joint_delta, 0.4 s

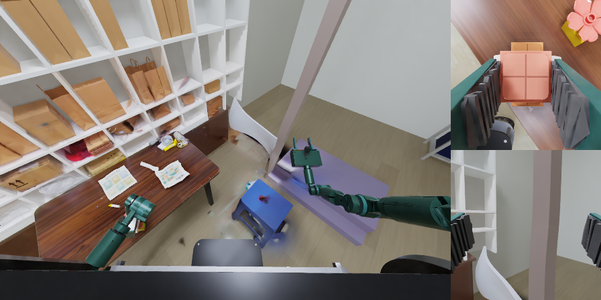R joints -71 75 114 -11 -9 -76 12, 677 -451 244, 94 0 33, 0 -100 1, 80. L joints 88 99 -81 -92 28 107 -120, 239 476 84, -7 40 -91, 98 18 0, 32. Torso joints 10. Base. Camera 61 1 891, 64 1 -77, 1 -100 -1

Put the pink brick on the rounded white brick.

L504496503495498500507494 B500500500
